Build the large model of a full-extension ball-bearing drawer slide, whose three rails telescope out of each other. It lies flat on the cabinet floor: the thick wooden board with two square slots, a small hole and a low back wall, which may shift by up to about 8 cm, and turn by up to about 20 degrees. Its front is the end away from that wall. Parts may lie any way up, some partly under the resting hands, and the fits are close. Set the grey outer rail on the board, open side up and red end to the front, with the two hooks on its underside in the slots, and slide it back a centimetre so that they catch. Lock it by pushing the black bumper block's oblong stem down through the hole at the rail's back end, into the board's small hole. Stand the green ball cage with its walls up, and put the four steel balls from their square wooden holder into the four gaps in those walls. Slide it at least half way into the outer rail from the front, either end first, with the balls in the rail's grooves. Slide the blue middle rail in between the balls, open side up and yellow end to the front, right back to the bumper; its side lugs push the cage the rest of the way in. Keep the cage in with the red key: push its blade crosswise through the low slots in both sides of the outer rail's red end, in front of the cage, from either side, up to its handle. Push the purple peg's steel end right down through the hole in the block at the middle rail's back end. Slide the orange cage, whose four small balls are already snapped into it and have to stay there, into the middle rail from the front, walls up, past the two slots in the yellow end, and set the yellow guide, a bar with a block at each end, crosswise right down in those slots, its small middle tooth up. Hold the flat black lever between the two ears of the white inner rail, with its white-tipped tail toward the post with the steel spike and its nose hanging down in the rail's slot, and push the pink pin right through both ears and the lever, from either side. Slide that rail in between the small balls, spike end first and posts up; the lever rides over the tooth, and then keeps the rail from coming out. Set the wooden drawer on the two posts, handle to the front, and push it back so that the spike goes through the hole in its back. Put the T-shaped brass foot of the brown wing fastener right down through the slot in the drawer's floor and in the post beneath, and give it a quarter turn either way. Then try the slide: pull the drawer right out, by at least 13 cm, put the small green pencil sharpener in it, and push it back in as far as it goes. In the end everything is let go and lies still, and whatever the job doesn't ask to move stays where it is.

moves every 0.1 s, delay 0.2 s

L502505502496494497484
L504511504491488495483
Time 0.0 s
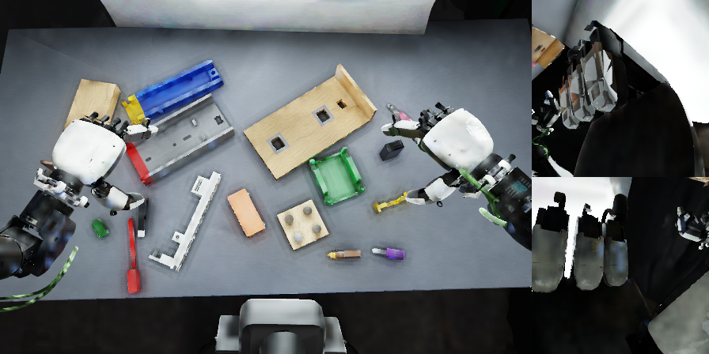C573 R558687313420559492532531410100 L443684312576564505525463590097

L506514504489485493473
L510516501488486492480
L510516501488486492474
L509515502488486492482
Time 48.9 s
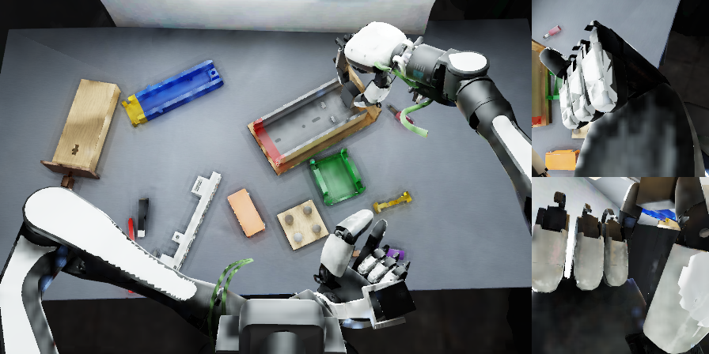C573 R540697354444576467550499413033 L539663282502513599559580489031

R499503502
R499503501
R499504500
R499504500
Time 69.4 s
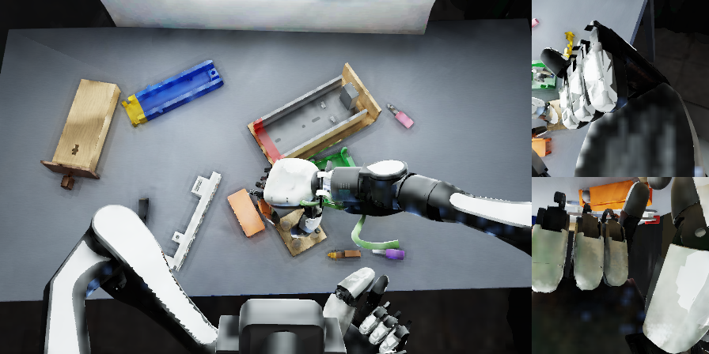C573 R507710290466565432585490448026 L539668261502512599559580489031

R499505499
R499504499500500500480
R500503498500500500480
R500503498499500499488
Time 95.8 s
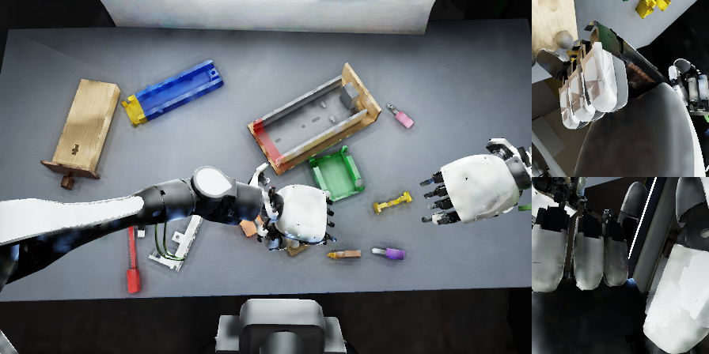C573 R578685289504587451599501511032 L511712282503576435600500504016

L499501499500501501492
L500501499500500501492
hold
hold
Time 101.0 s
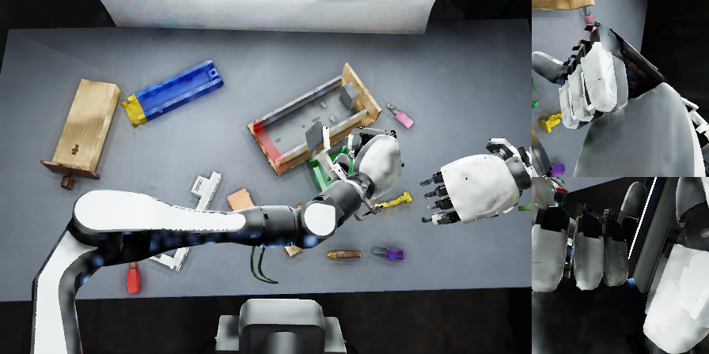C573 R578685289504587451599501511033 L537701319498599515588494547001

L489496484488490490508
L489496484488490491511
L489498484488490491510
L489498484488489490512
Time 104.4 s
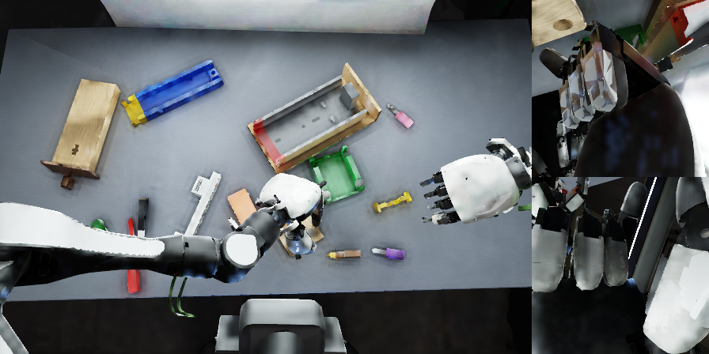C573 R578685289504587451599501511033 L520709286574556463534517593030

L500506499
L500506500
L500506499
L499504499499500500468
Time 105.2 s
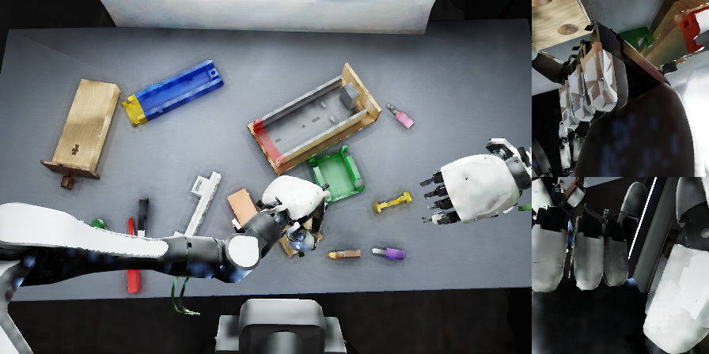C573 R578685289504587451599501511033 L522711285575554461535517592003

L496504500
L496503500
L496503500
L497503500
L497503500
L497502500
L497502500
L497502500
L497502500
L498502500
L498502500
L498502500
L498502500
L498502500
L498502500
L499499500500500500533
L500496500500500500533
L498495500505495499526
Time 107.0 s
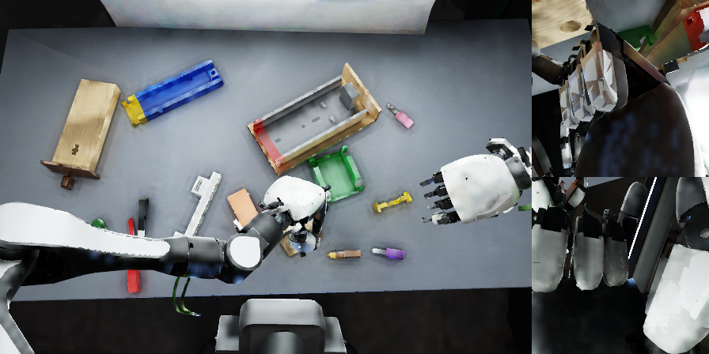C573 R578685289504587451599501511033 L523711285574555461535517592002

L497494500510489497515
L497494501513488497511
L498493500513488497508
L503495499508493497506
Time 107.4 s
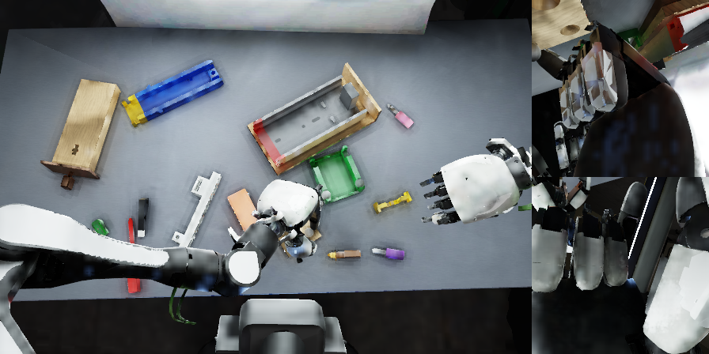C573 R578685289504587451599501511033 L520712286578557474525510596023

L508497498503499497505
L510496499501502497505
L509496500501502497505
L508496500
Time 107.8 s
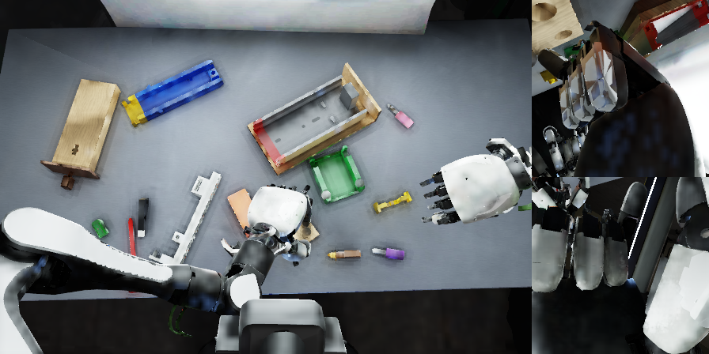C573 R578685289504587451599501511033 L517712286580559487515500599026

L508496500
L508496500
L508496499
L507496499
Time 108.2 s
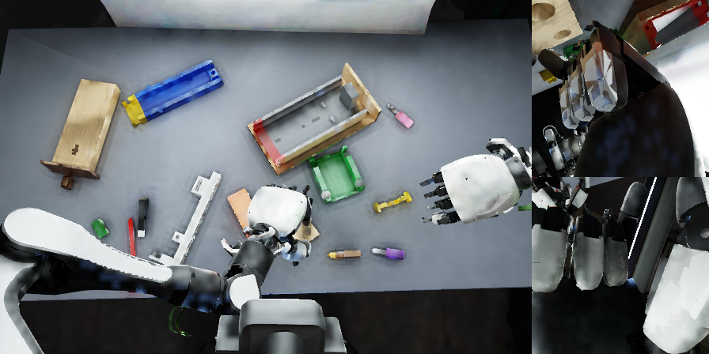C573 R578685289504587451599501511033 L517712287580558488515499599027

L507496499
L507497499
L506497499
L505497498
L504497498
L503497498
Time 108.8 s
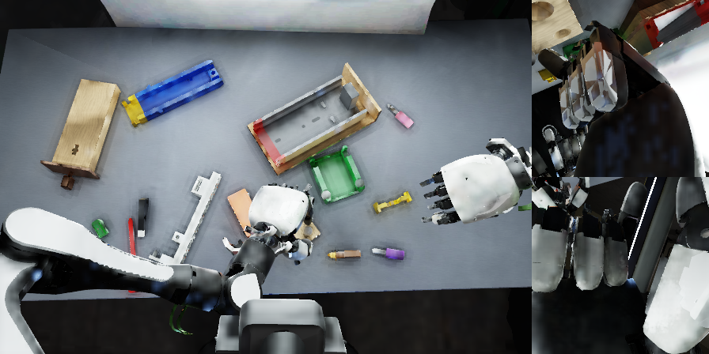C573 R578685289504587451599501511033 L518712287580558488516499599027

L503498499
L502498500
hold
hold
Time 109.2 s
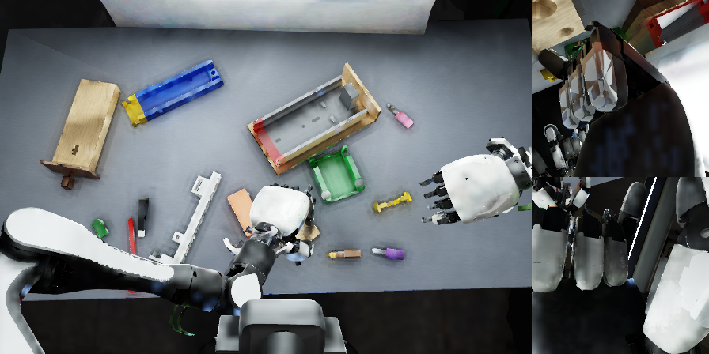C573 R578685289504587451599501511033 L518712286581558487517500599027

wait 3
L500498501
L501496502
L500496504500500500495
L500498504500500500495
L499502503500500500495
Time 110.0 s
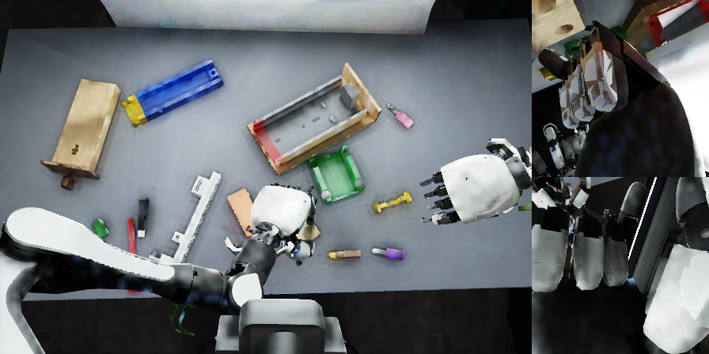C573 R578685289504587451599501511033 L519711287581558487517500599027

L499504501
L499505499
L500505499
L500504500499500500488
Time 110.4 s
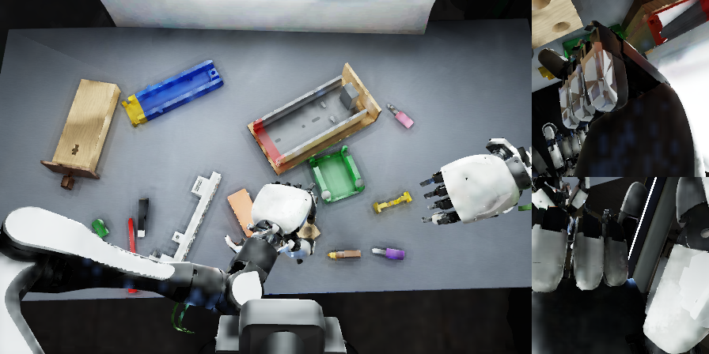C573 R578685289504587451599501511033 L519711287581557486517500599026

L501502500500500500488
L499501501500500501492
hold
hold
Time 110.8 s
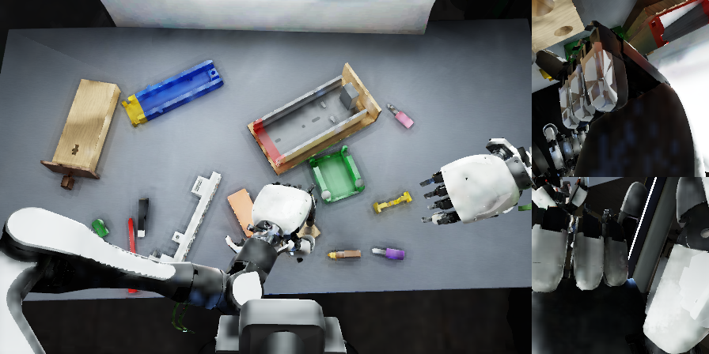C573 R578685289504587451599501511033 L519712287581557486517499599015

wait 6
L500501499
L500502499
L500502500500500500488
L500501500500500500488
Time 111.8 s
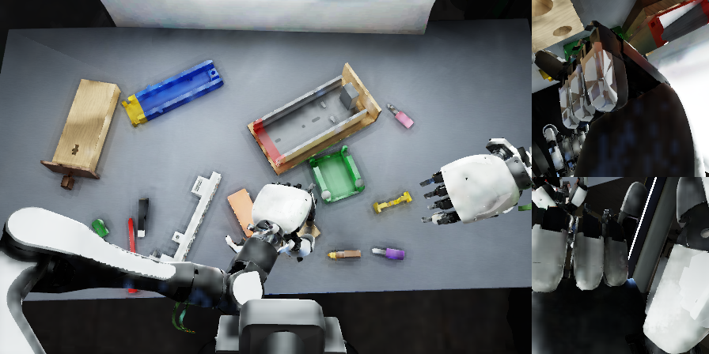C573 R578685289504587451599501511033 L519712287581557486517500599014

L500501500500500500491
L499501500500500500492
L499501500500500500492
hold
hold
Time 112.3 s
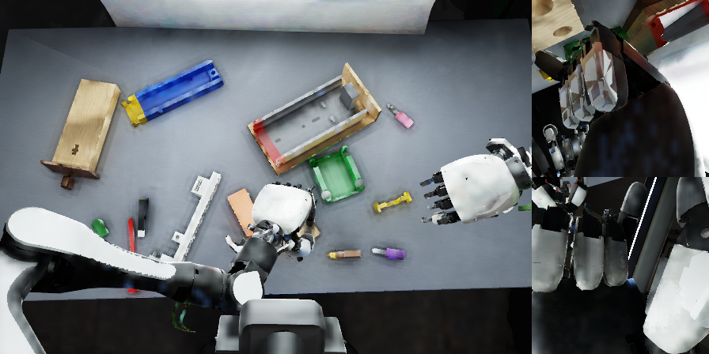C573 R578685289504587451599501511033 L519712287581557486517500599013

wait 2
L500499500
L500497500
L500495500
L501494500
L500488501
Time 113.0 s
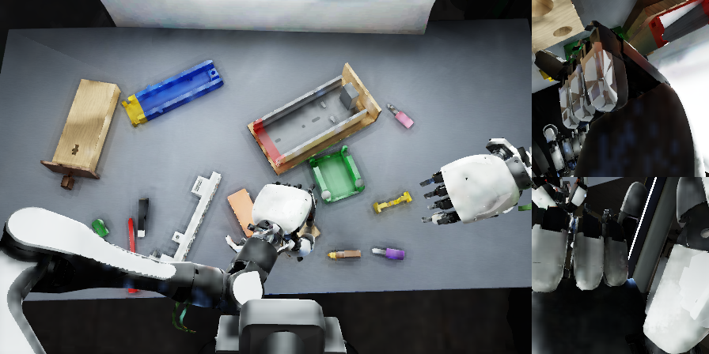C573 R578685289504587451599501511033 L519712287581557486517500599013

L501482502
L501485502
L502490503
L502494502
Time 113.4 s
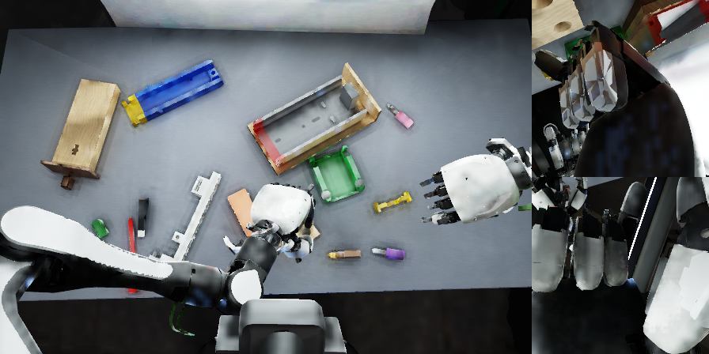C573 R578685289504587451599501511033 L518710286580558485517502598013

L502495502
L502495502
L502496502
L501497501
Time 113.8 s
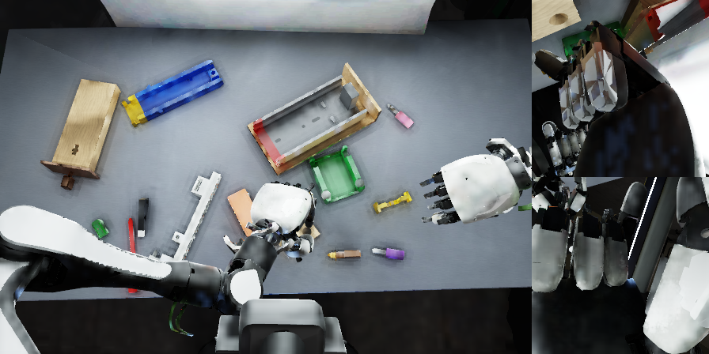C573 R578685289504587451599501511033 L519709287580558485517502598013

hold
hold
hold
hold
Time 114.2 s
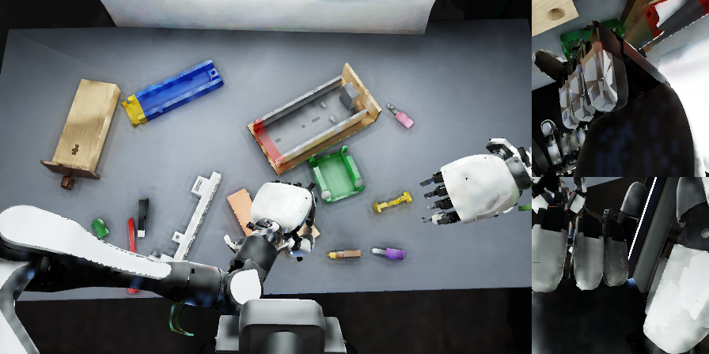C573 R578685289504587451599501511033 L519708287580558485517501599013

L502492504503502503492
L504484507505505505492
L508483512507507507492
L508488514509509510492
L510494514509510511492
L512496514508510511492
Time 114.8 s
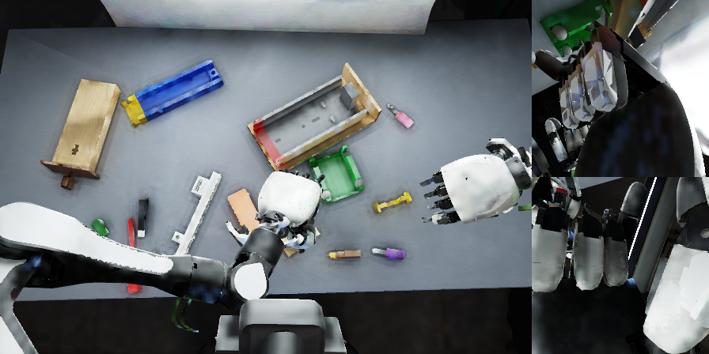C573 R578685289504587451599501511033 L520703291573567486525493596013

L512498515508510511492
L512498515509510510492
L512499514509510511492
L512500514509511511492
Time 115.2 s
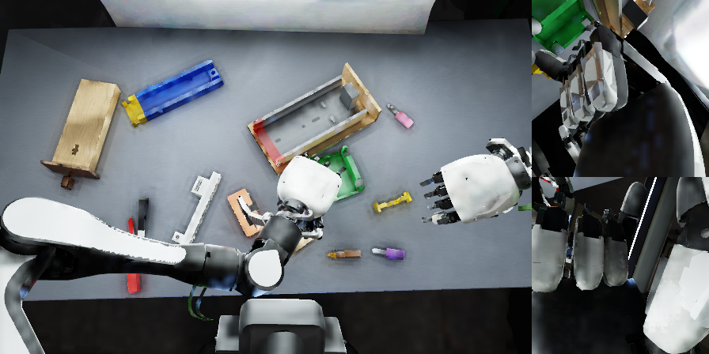C573 R578685289504587451599501511033 L523701297558580486541486590013

L513500514509511511492
L512501514509510511492
L512501515509510511492
L513501515509511511492
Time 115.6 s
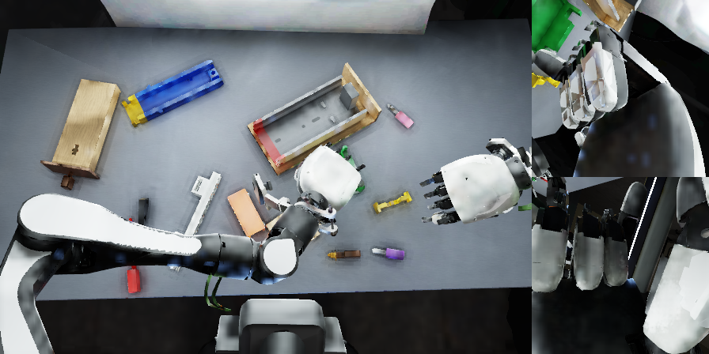C573 R578685289504587451599501511033 L526700303541591491556483581013

L513501514509511511492
L512501514509511511492
L512501514509510511492
L512501515509510511492
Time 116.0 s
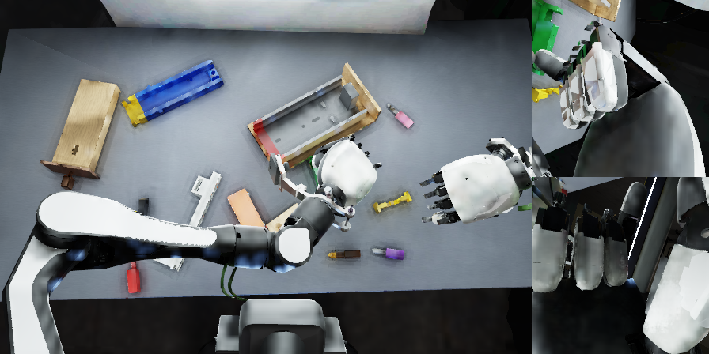C573 R578685289504587451599501511033 L530700309524597499571483569013

L512502515509511511492
L512503514509511511492
L511505514509510511492
L511505515509510512492
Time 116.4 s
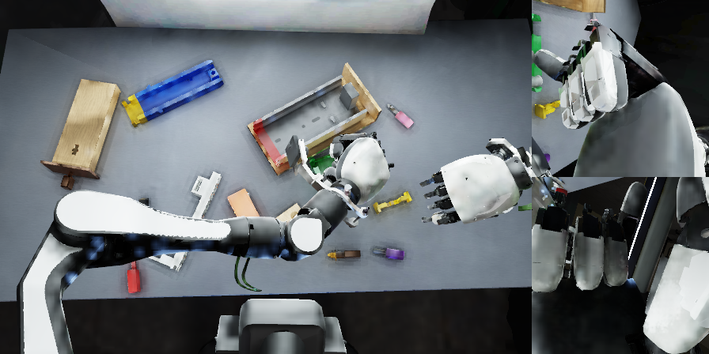C573 R578685289504587451599501511033 L533700316508599511583488555013

L512508515509511512492
L511509513508510510492
L508508508505506506492
L505510503502503503492
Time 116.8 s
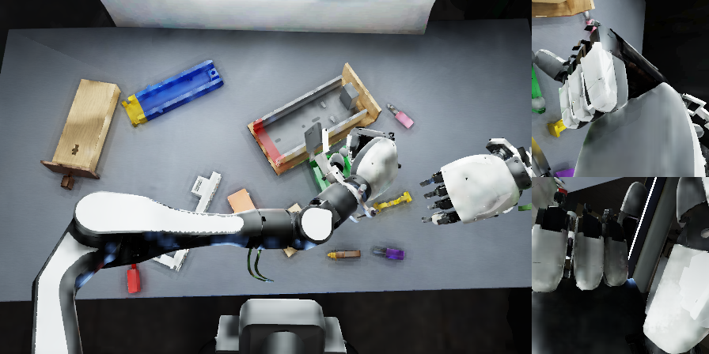C573 R578685289504587451599501511033 L537701322494597525591495541013

L503512501501502503492
L502512501501502502492
L502510501501501502492
L502509502501501502492
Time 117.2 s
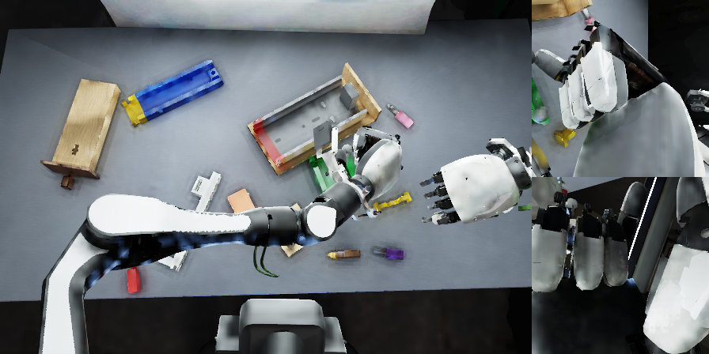C573 R578685289504587451599501511033 L538704324490595530593498537013

L502509501501501501492
L502509501501502501492
L501507500
L500504500
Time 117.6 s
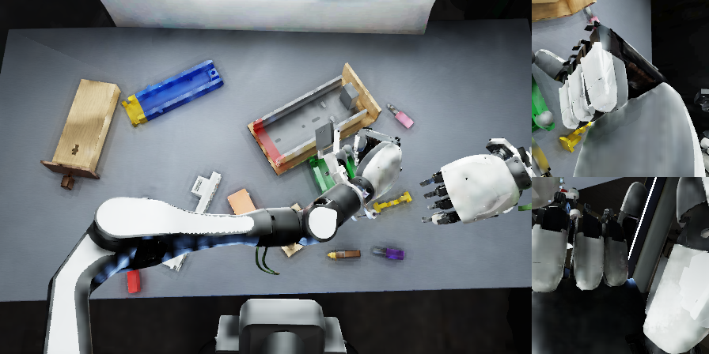C573 R578685289504587451599501511033 L539707325489594532594499535013

L500502500
hold
hold
hold
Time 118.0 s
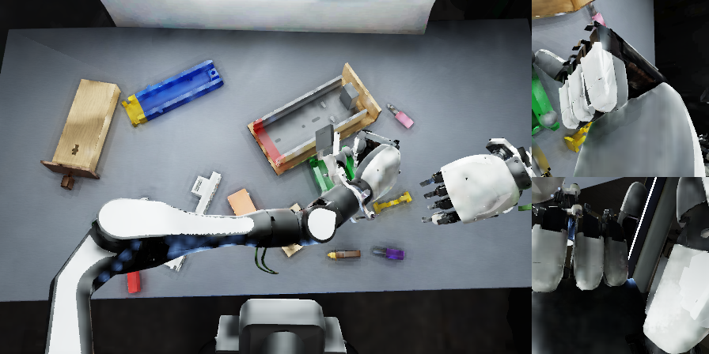C573 R578685289504587451599501511033 L539709325488594532594500534013

L501502500
L503503500
L502506500
L502507500
L500508500
L500509500
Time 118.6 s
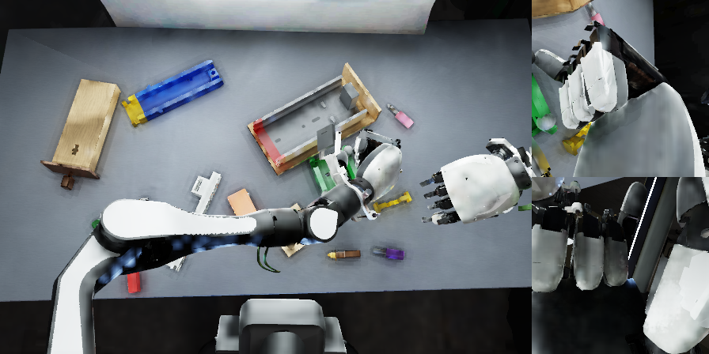C573 R578685289504587451599501511033 L540710326489594532594500534013

L500505500500500501531
L500502500500500501531
L500501499500500500522
L500501500500500500514
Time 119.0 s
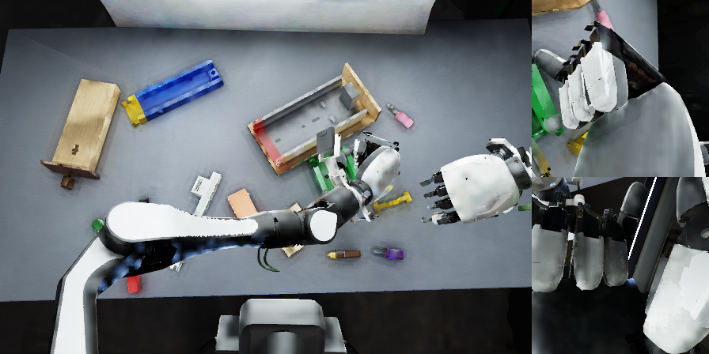C573 R578685289504587451599501511033 L539712325488594532594500534018

L499501500500500500509
L499500500500500500507
L500500500500500500506
L500500500500500500505
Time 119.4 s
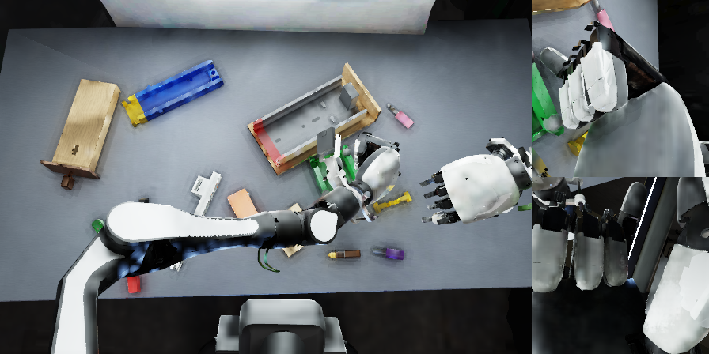C573 R578685289504587451599501511033 L540712325488594532594500534031

hold
L499492500
L500484500
L497478495495497496500
L493475491492494492500
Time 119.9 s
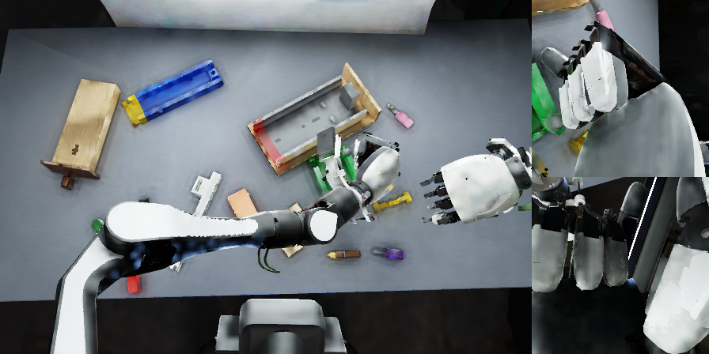C573 R578685289504587451599501511033 L539711325487594532594501534032

L488481489490493490500
L484489488488492490500
L482493488487491490496
L482495487487491490500
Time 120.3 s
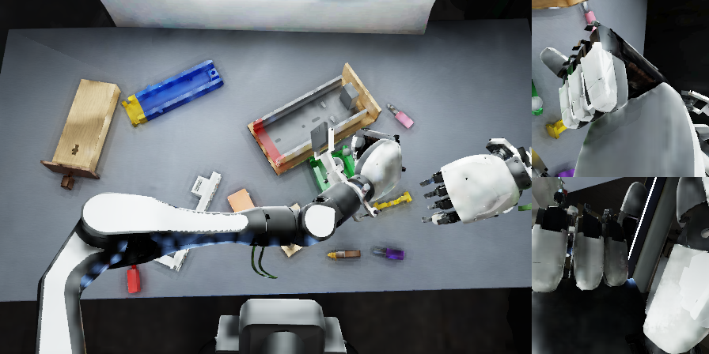C573 R578685289504587451599501511033 L538703321497598520591495540032

L483495487488491490500
L484495487488491490500
L484497487488492490495
L483497487488492490495
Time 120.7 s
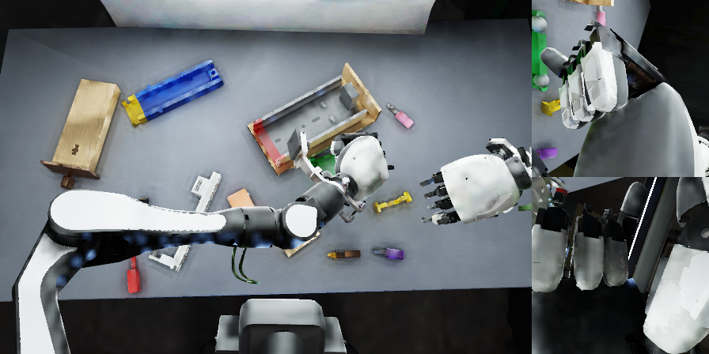C573 R578685289504587451599501511033 L533702315510599501584491553032

L482498488488491491494
L482499488488491491500
L483499487488491490495
L482500487488492490500
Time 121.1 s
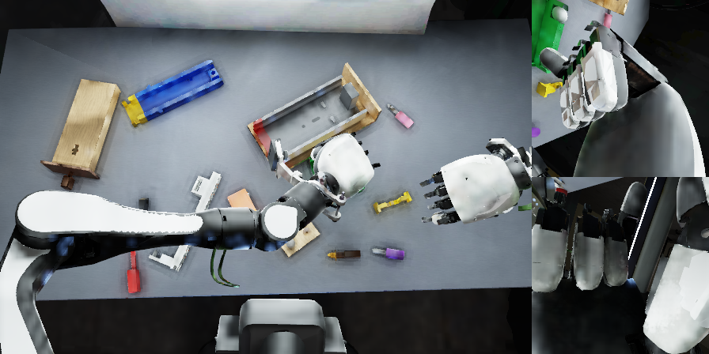C573 R578685289504587451599501511033 L528701309526595485576489564028

L482500487489492491495
L482500488489492491500
L483501487488492491495
L482502488489492491500
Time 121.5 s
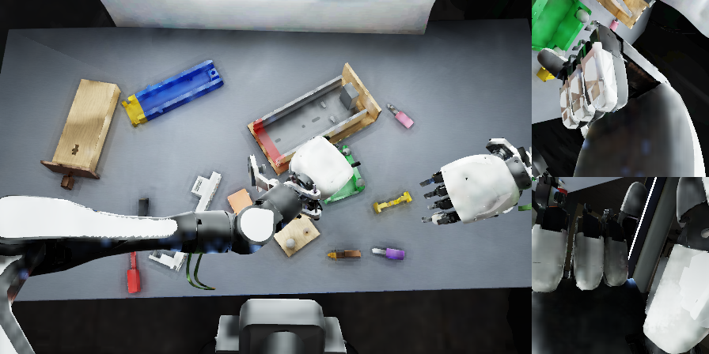C573 R578685289504587451599501511033 L523701303544586472565491575023

L482505487489492491500
L483507488490493492500
L488505492493496496500
L491506497497498498500
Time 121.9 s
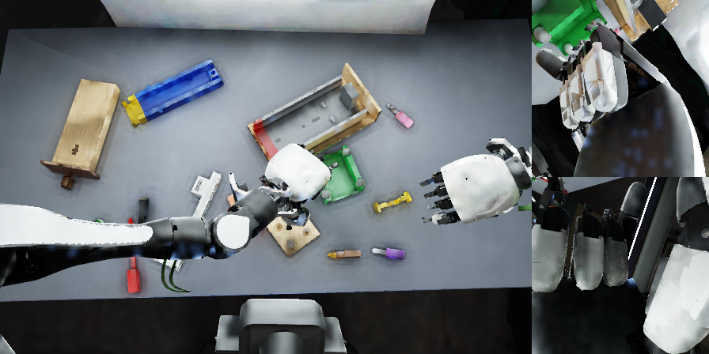C573 R578685289504587451599501511033 L518703297560572465555496584019

L496508497498498498500
L496510497499499499500
L497509497498499499500
L497508499499499499500
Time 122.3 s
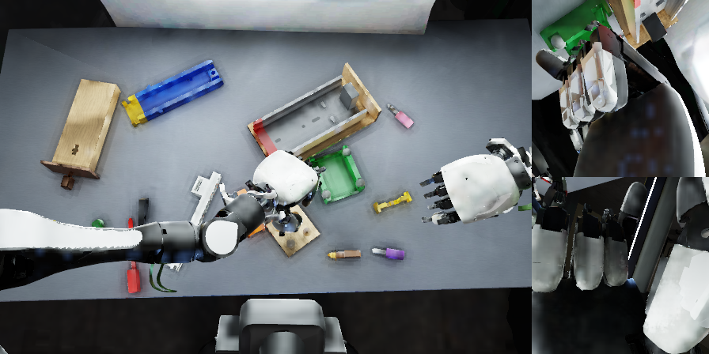C573 R578685289504587451599501511033 L515705295564567462552499586019

L498508499498499499500
L498508498498499499500
L499505499
L499503500
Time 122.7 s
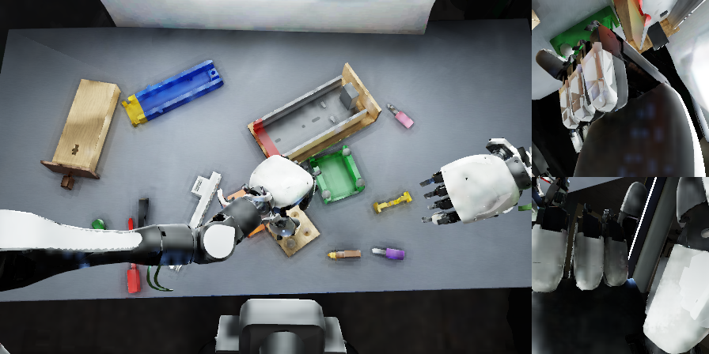C573 R578685289504587451599501511033 L514708294566565462550500587019

hold
hold
hold
hold
